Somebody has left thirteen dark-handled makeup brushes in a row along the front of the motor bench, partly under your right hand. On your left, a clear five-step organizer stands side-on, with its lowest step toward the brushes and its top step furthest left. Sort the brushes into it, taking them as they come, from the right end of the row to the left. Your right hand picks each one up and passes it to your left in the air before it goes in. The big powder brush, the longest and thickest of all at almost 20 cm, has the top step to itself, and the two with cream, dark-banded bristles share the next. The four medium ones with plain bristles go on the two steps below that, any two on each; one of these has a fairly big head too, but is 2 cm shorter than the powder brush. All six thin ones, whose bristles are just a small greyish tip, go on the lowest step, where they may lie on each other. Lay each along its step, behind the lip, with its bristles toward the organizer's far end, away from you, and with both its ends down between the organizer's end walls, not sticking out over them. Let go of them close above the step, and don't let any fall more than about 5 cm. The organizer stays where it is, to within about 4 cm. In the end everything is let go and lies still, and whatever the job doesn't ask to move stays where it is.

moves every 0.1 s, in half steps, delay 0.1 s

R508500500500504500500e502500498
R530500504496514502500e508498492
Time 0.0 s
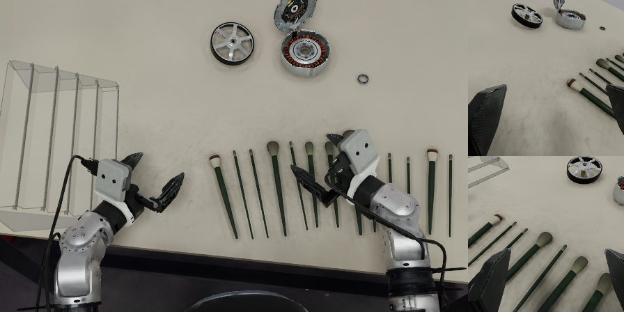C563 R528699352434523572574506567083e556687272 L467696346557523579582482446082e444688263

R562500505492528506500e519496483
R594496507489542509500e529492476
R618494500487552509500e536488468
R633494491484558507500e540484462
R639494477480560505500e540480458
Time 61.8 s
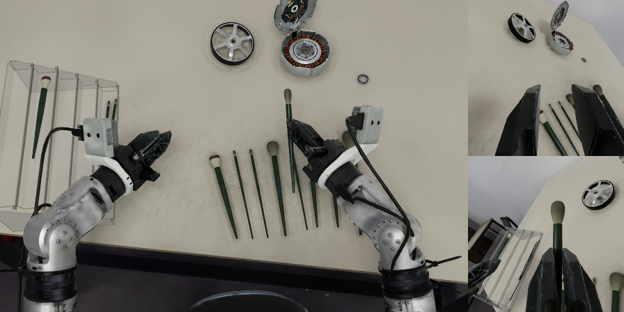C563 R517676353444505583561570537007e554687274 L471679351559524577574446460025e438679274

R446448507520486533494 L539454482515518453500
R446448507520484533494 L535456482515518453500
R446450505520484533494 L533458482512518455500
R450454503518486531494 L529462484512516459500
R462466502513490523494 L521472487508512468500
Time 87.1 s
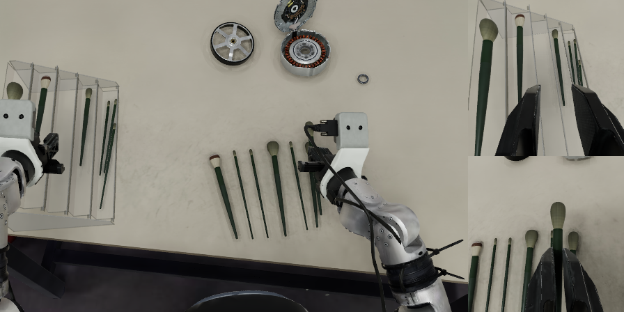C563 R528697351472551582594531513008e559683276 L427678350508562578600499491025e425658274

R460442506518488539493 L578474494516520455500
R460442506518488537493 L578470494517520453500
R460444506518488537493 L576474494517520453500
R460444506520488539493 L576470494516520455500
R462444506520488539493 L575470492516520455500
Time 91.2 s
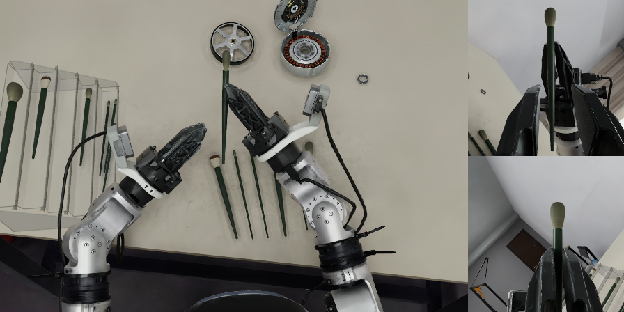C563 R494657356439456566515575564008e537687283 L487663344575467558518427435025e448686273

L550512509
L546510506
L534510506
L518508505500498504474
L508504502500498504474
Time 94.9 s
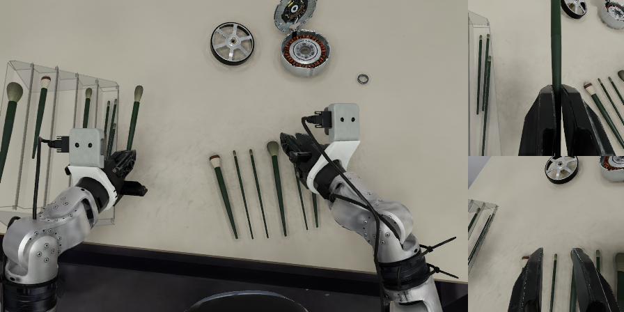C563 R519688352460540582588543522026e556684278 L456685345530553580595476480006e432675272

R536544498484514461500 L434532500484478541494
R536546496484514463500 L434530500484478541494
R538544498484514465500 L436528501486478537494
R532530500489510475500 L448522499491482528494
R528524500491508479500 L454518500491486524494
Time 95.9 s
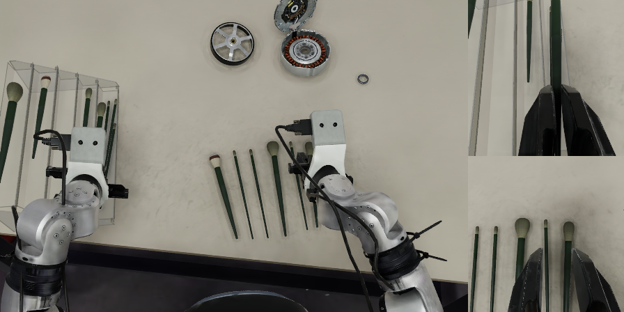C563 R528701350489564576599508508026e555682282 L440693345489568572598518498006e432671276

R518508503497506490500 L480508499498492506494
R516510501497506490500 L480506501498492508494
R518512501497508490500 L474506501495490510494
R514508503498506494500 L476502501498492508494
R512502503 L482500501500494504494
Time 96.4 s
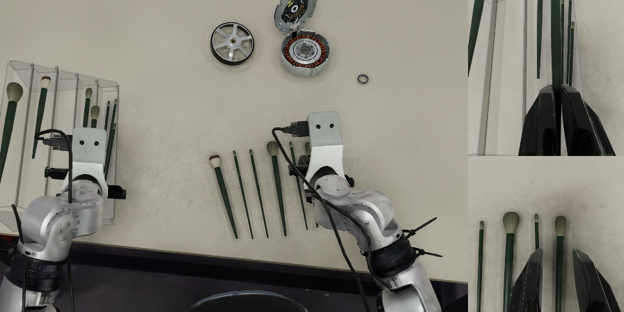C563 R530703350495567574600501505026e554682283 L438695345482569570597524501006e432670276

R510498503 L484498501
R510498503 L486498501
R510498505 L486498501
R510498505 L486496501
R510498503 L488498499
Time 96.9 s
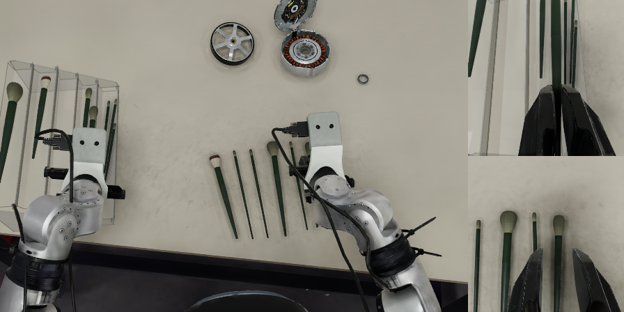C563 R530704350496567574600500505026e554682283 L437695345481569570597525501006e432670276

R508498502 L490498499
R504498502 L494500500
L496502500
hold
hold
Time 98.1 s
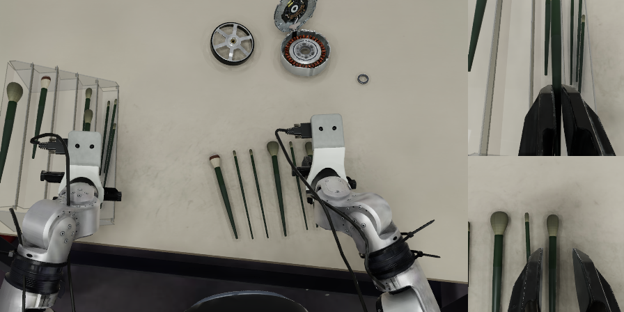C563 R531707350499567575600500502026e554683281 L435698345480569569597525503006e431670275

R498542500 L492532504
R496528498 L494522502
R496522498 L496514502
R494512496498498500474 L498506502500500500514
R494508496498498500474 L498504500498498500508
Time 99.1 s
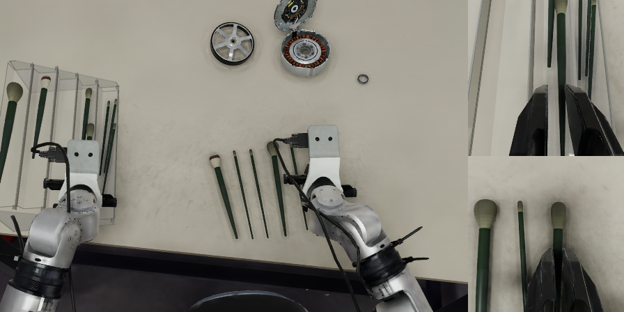C563 R532714350501566575600499500008e553685280 L432705345479569569597525504014e431672273

R496484496 L512474503
R490464497502496506493 L522456501502504494512
R488444501505496512493 L530446500505506490512
R482436507513494523493 L540450498509512478507
R473440509516490531493 L544458498512514471500
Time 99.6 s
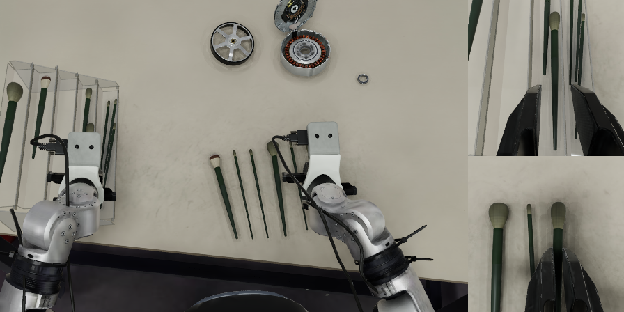C563 R530709350497566575600503502008e554684280 L436697345482569570598522503024e431671275

R470444508518488535493 L548466499512518463500
R468444506518490537493 L550468499514518461500
R468444506518490537493 L548468499514518461500
R468444508520490537493 L550466501516518459500
R468444506518488537493 L548466501514518459500
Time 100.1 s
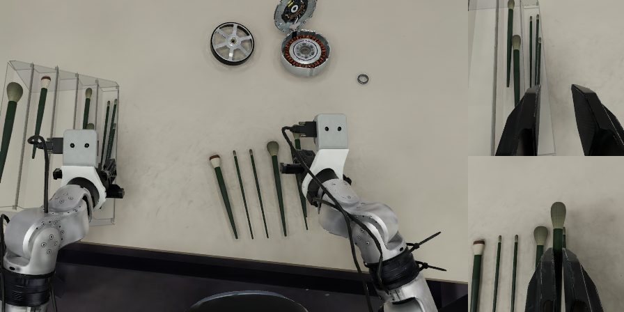C563 R523699351476554581596526511008e555684278 L446690345509563577600496492025e430671272

R470444506518488537493 L548468499514518459500
R470444506518488539493 L548466499514518459500
R470444506520488539493 L550468497514518459500
R470444506520488539493 L550466497514518459500
R472446504518490537493 L548466497514518459500
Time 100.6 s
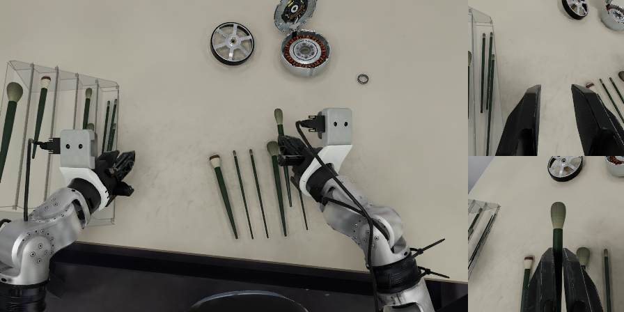C563 R515688353455534583584549525008e554686277 L456684345536549580592468478025e430673269

R474448507516490537493 L548466497516518459500
R474448505516490537493 L546468496514518459500
R474448505516490537493 L544468496514516461500
R472444504518490537493 L542468498514516461500
R474444507518488537493 L544470496514518461500
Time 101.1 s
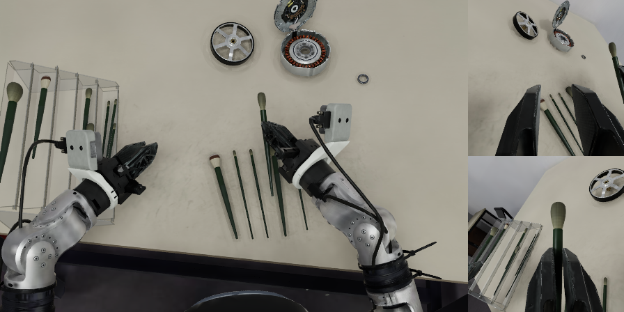C563 R508679354443510581565566538008e551687277 L466677345558525578575446462025e433677268

R474444507520488537493 L544470496514518461500
R474446507518490535493 L544472496512516461500
R474446505518490535493 L546474494512518461500
R474446505518490535493 L544474494512518461500
R474448505518488535493 L544474494512518463500
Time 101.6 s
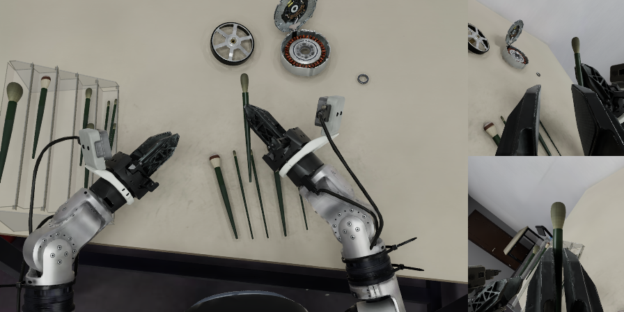C563 R501668355436483575541575552008e545688279 L476670345571497571550431447025e438682269

R476448505518490535493 L546470494514518463500
R476450505518490535493 L546468494514518463500
R480460503515492527493 L538476494512516471500
R486470501511494519493 L530482494509512478500
R492480500507496510493 L520490495505508488500
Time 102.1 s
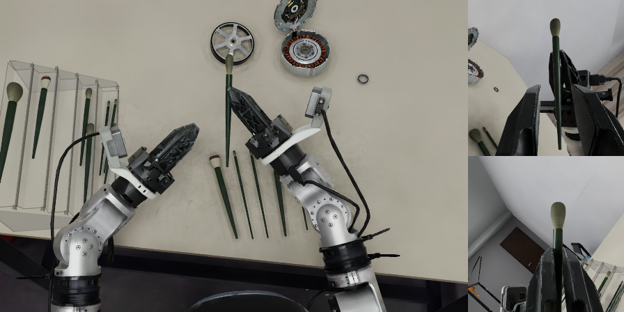C563 R495659356438460568518576562008e538687282 L484665345574472561524426437025e444685272

R494486498504498504493 L514494495502506494500
R496490498 L510496495
R496490498 L510496495
R496490496 L510496495
R496490496 L510496495
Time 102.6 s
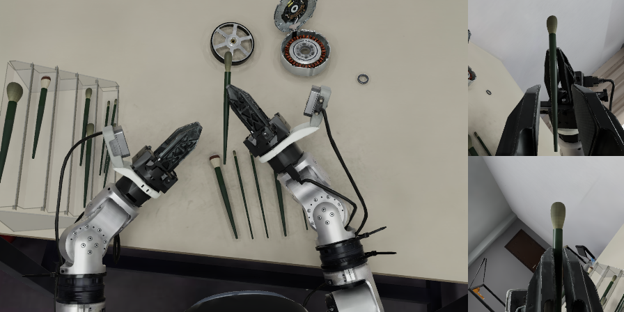C563 R495658356439458567516576563008e538687283 L485664345574469560521426436025e445685272

R496492496 L508498494
R496494498 L506496496
R498496500 L502496498
hold
hold
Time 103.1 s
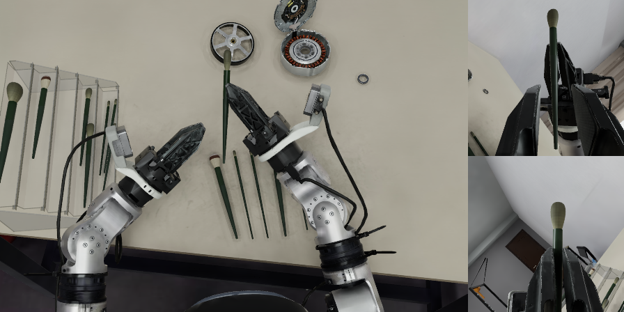C563 R495656356439456566516575564008e537687283 L486664344574468559520426435025e445685272

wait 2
L510502501
L520504501
L538508504
L552512507
L546510506
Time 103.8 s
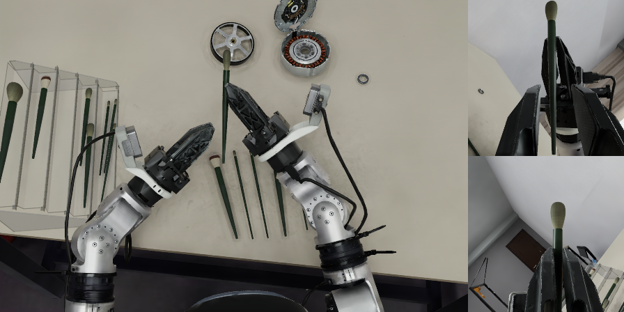C563 R495656356439456566516575564008e537687283 L491664344574467558518426435025e448686273

L536510506
L518510503500498504474
L508508502500498504474
L502506502500498504488
L504504498500500502494
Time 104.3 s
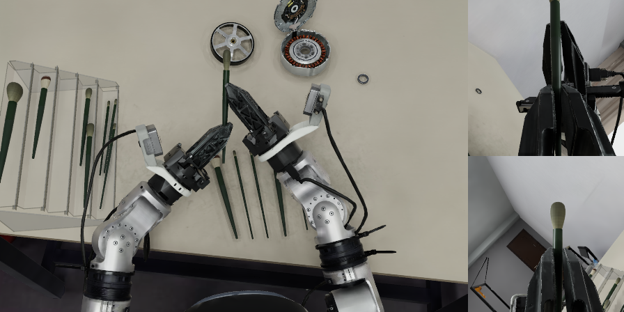C563 R495656356439456566515575565008e537687283 L496665345574468559519426435006e451687274

L504504498500500502494
L502504498500500502494
R500502500500500500518 L502504498
R500502500500500500518 L502502498
R498500500500500500513
hold
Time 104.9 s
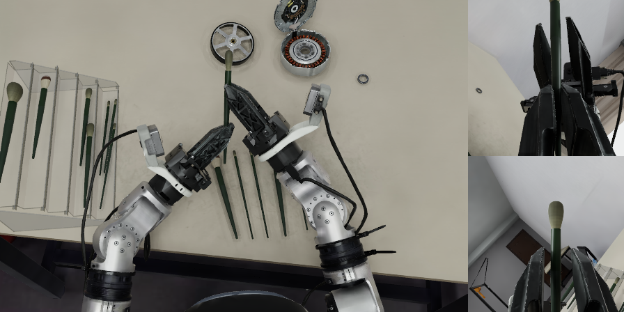C563 R495656356439456566516575564024e538687283 L497665345574468559520427435006e451687274

hold
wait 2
R510498497 L488498501
R520498497 L478498499
R530504494498502494500 L460500502497496510494
R538512494495504490500 L446502505495492518494
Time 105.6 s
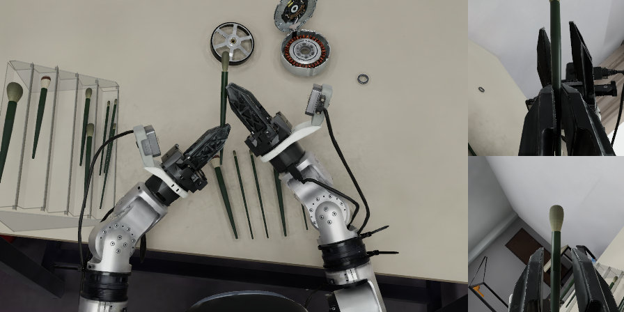C563 R496657356438457566517575564024e539687283 L494666345575470559522427436006e450686273

R534524496491506479500 L441508511492488528494
R528532496487508473500 L445512515490486532494
R524538497486510469500 L445516517488484535494
R522538497486510469500 L445514517488482537494
R522540497486510467500 L445512517490482538494
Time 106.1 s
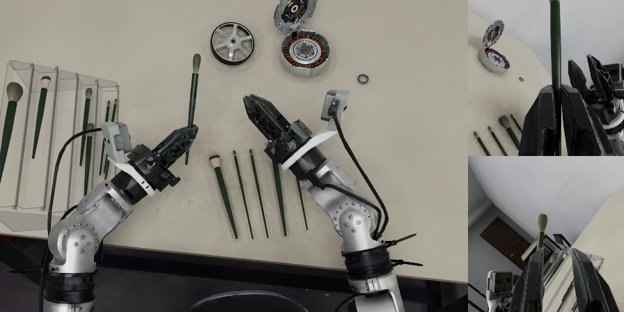C563 R502663355435475572534575557024e545687280 L482670347573493568545430445006e441682273

R522542497486510467500 L445512519490482538494
R522544497486510465500 L443512519490482538494
R522544497486510465500 L441512519490482538494
R522544497486510465500 L439514521490482538494
R524546495484512465500 L439516521490480540494
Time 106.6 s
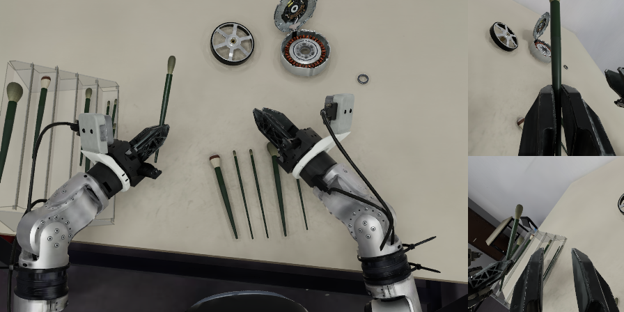C563 R507672354437499578557568546024e551686279 L470674351562520576571444457006e435676274

R524546495484512465500 L437520521488480541494
R526546497484512465500 L437518521488480541494
R526546497486510465500 L435520521488478541494
R526544497486510465500 L433522520488478539494
R526542497486510463500 L431520520488478541494
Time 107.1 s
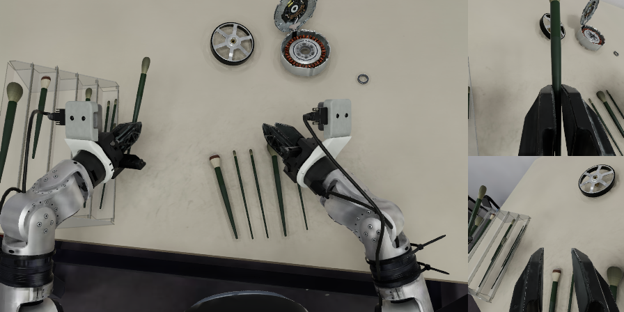C563 R511682353446524581576555534024e554685279 L459678354542543580589465471006e432669277

R526542497486512463500 L429518520488478541494
R528542498486512463500 L431516518488478541494
R528542498486512465500 L429518518488478541494
R530542500486512463500 L427516518490478542494
R530542500486512463500 L425516520490478544494
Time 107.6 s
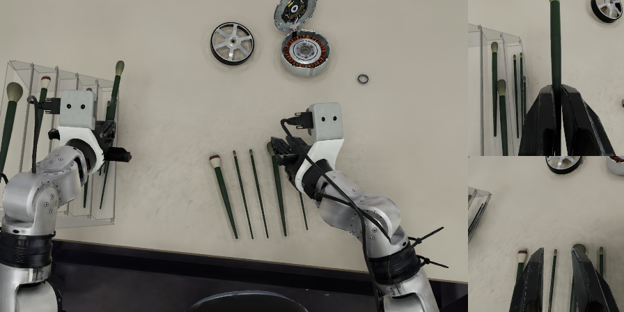C563 R516691352461545580590535524024e554683281 L447683358516560578599492485006e433664282

R534544500486514463500 L425516518490478542494
R532542500486512467500 L431514516490478540494
R524530499489510477500 L447508511492484528494
R522526499491508481500 L453504509495486524494
R520522501493508484500 L457500510497486522494
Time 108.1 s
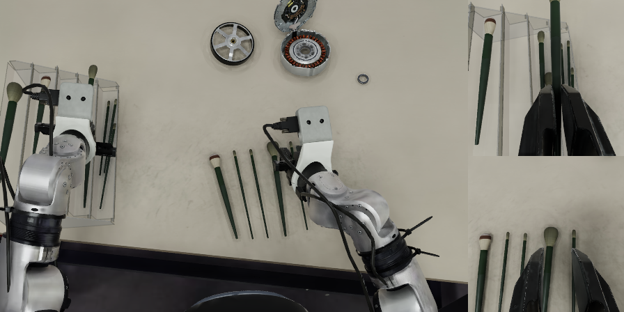C563 R520698351478559577598515516024e553682283 L436688361491567573598518496006e435660286

R520520501493508484500 L461498510497488520494
R518516501495508486500 L465494510499490516494
R516514501495506488500 L468494508499490514494
R514510503496504492500 L477492509501492510494
R514510503496506492500 L477490509501492510494
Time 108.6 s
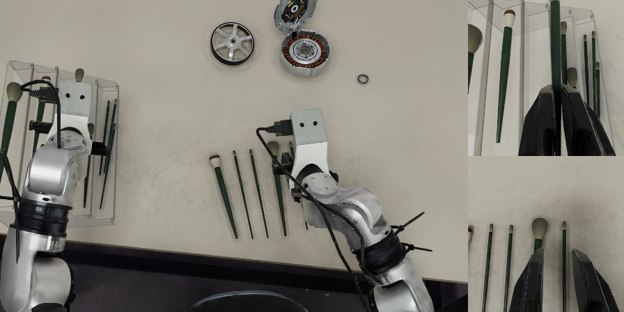C563 R522702351486564575599506513024e552682284 L431690362479569570596529500006e437659288

R516510501497506490500 L473488509501492512494
R516510503497506490500 L472490508501492514494
R514508503498504494500 L478490507501494510494
R512504503 L484488505504496506494
R510500503 L488484505504496502494
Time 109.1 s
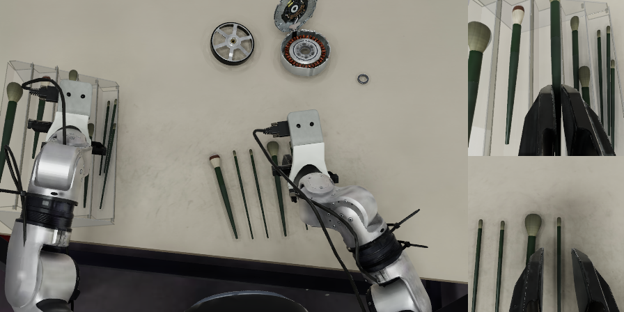C563 R523703351491566574599500512024e551682285 L428691362472568568593536502006e438658289

R510500503 L492484506
R510500503 L490486505
R510500503 L490484505
R510500503 L490488503
R508500502 L494492502
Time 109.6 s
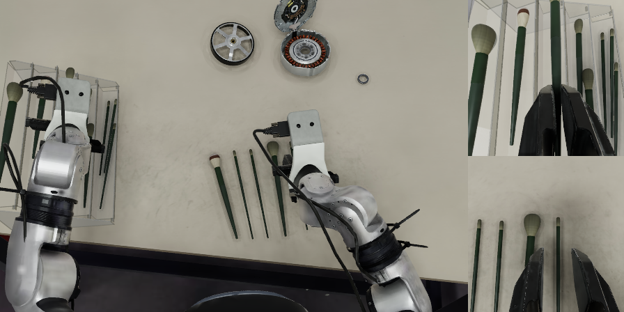C563 R523703351491566574599500512024e551682285 L427690363471567568593536503006e438658290

R506502500 L496494502
L498496502
hold
hold
hold
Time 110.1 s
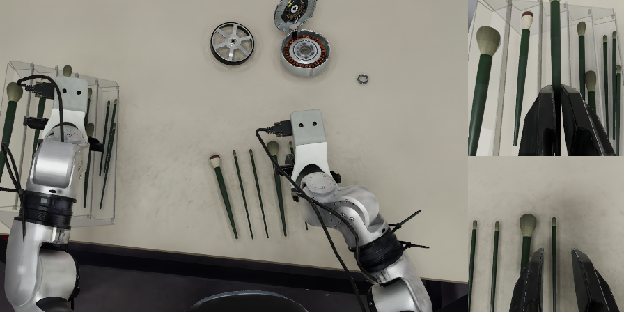C563 R524704351492567574599500510024e552682284 L427689363471567568593536504006e438658290

hold
R498508500 L498508500
R498518500 L496516500
R498536500 L490532501
R496550498 L486548499498502502494
R494546500 L488548499
R494538500 L492540500
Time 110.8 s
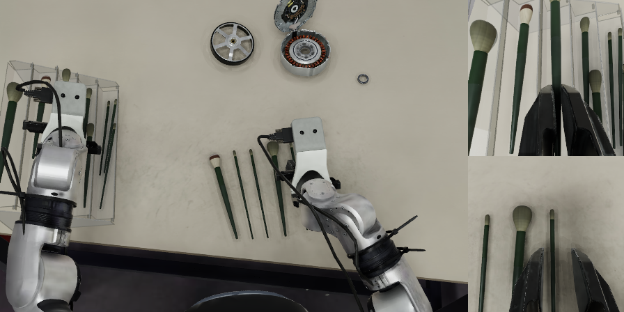C563 R525710351493567574600500510024e552683283 L425693363471566569593536505006e438659289

R494526500 L496530498
R494518500 L496524498
R494510500500498500476 L498518496498500500514
R494506498500498500476 L500514496498500500508
R492506496498498500489 L500512496
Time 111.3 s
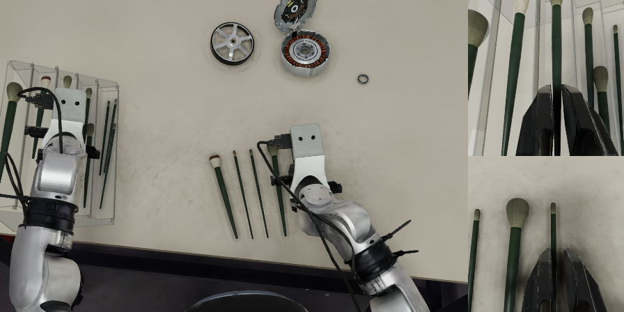C563 R525714351493566575600500509008e551684281 L424697364471566569593536504011e439661289

R494506496 L500510496
R494506496 L500510496
R494506496 L500508496
R494496496 L504492496
R494484496 L508478496
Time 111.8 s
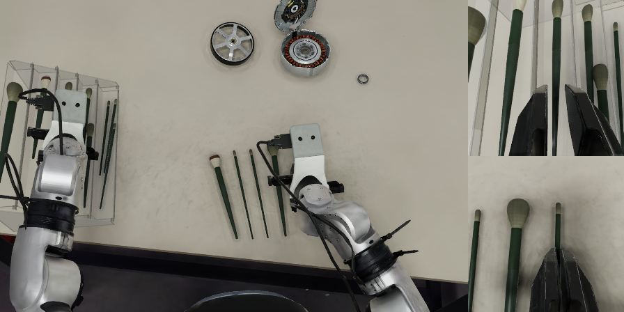C563 R524714351493566575600500509004e551684281 L424698364471566569593537504014e438661289

R492464498500496504498 L522460495500504494512
R490444501505496512498 L532442498505506488512
R484434507511496523498 L546446494509510474507
R479436509514494531498 L555458489512514465500
R475440509516492535498 L559466485512518457500
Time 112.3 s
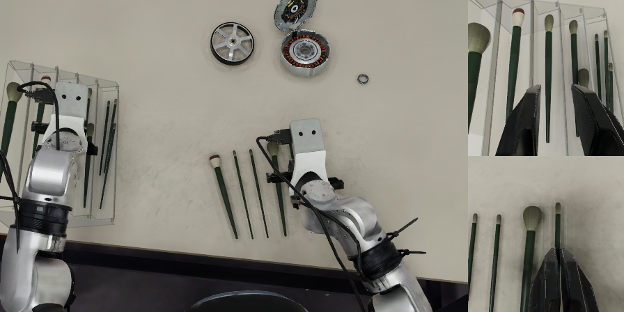C563 R522707351486565575599506513004e552684282 L429690362478567571596530501025e436660287

R475442509518492539498 L561468485512520455500
R473440509518490539498 L563466487514520455500
R475440509518492539498 L563468485516520455500
R478440507518492539498 L561464485516520455500
R478440507518492539498 L559460485516520455500
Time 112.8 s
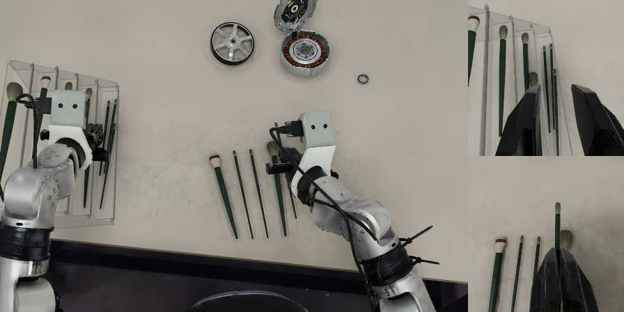C563 R516698352465550579593530522003e554684280 L441686358509563577599499490025e432663281

R476438507518490539498 L559458487517518453500
R476438507518490539498 L557462485517518453500
R478440507518492539498 L557460485517518453500
R478440507518492541498 L559460483516520455500
R480442507516492539498 L559458483516520455500
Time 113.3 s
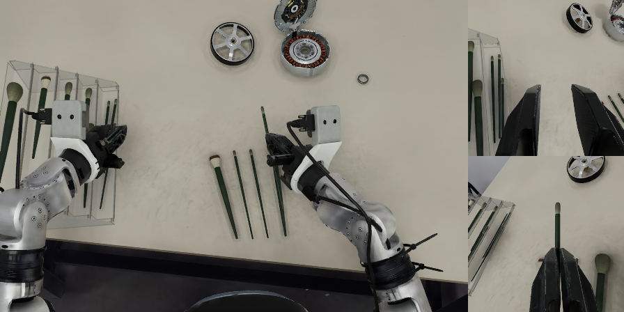C563 R510687353448529580579551533003e553685278 L453681355537548580592470475025e430667277

R482444507516492539498 L557458483516518455500
R482444507516492539498 L555458483517518453500
R482442505516492539498 L553460483517518453500
R484444505516492539498 L553460481516518455500
R482440505518492539498 L551460481516518455500
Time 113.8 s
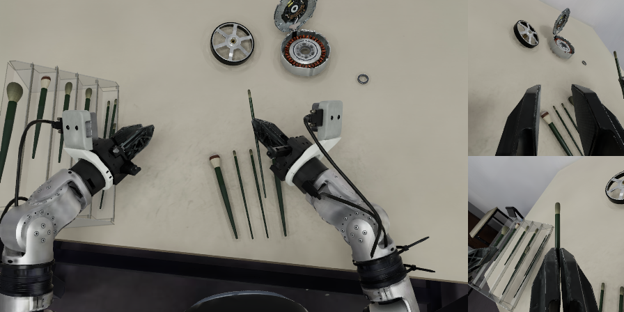C563 R504677354438505578560567544003e549687278 L465676351559524577574446460025e433674274

R482440507518492539498 L551460481516518455500
R482440507516492537498 L549462479516518455500e532534496
R484442505516492537498 L549462479514518455500
R486446503514492535498 L541466480514516461500
R492460504513494527498 L527474487511510473500
